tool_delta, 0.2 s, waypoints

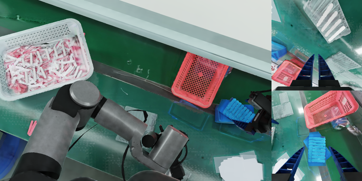R 375 1032 252, -47 81 35, 60 0 80, 85. L 123 1079 161, 15 96 24, -93 22 -30, 13. Camera 1129, 0 95 30, 100 0 0

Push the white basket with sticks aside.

R500500500500500500501 L399498512495495433501
